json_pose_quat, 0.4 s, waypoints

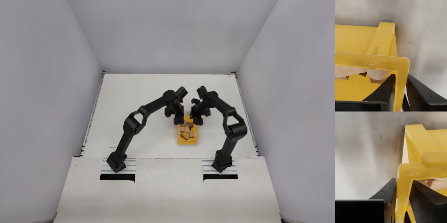R 305 -149 73, -7 42 -90, -100 1 8, 9. L 304 -91 83, -7 -40 -91, 100 -2 -7, 9. Camera -161 14 987, 48 -1 -87, 0 -100 1
{"right": {"position": [0.305, -0.149, 0.073], "rotation": [0.125, -0.679, 0.701, 0.180], "gripper": 0.009}, "left": {"position": [0.304, -0.091, 0.083], "rotation": [0.119, 0.692, 0.691, -0.172], "gripper": 0.009}}

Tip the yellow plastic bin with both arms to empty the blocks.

{"right": {"position": [0.294, -0.147, 0.111], "rotation": [0.190, -0.694, 0.685, 0.115], "gripper": 0.000}, "left": {"position": [0.292, -0.090, 0.121], "rotation": [0.185, 0.705, 0.677, -0.107], "gripper": 0.000}}
